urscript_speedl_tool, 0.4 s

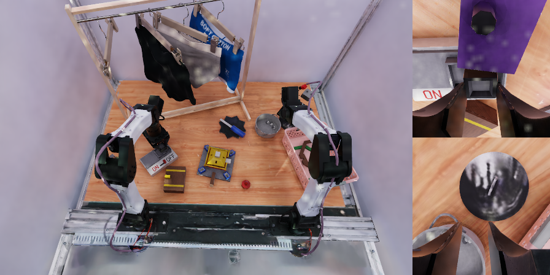R 377 857 630, 43 67 60, 75 11 -65, 29. L -209 888 491, -10 99 13, 78 -1 63, 33. Camera 956, -1 86 51, 100 1 0

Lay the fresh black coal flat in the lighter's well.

speedl(in_tool([-0.023, -0.007, 0.059, -0.39, -0.06, 0.20]), a=5) # right
rq_move(173) # right
speedl(in_tool([0.000, 0.000, 0.000, 0.00, 0.00, 0.00]), a=5) # left
rq_move(255) # left
